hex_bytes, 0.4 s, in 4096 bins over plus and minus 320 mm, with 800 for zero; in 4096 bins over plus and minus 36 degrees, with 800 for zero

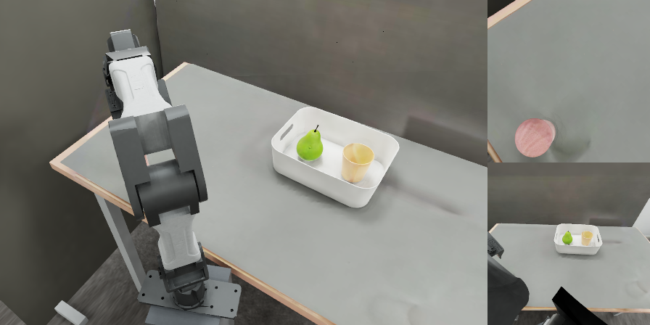R -214 555 635, -16 83 53, 94 -3 33, 73. Camera 721, 0 71 70, 100 0 0

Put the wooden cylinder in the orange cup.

7DB7AD7F08627F4798016
